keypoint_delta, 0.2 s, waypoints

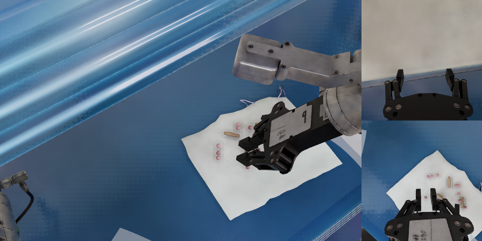R 88 516 329, -61 78 13, 21 0 98, 15. L -248 444 311, -44 26 86, 89 0 46, 70. Camera 563, 0 81 59, 100 0 0

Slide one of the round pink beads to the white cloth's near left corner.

R499502501504502505501501496
